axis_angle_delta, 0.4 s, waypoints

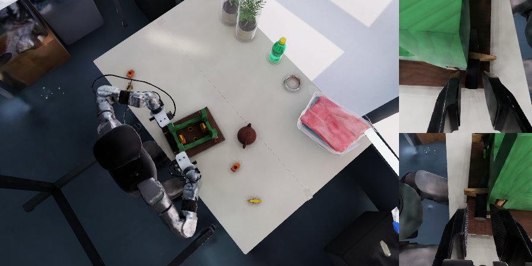R 160 -52 46, 10 81 -57, 99 -13 -1, 23. L 193 96 38, -6 -59 -81, -99 11 -1, 23. Camera 107 -282 1257, 15 21 -97, 79 -61 -1

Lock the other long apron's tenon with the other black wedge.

right position: 0.3 -2.7 1.8; rotation: -0.65 -0.34 0.68 5.2; gripper: 2.4
left position: 0.3 1.8 2.9; rotation: -0.71 -0.15 0.69 4.2; gripper: 2.3
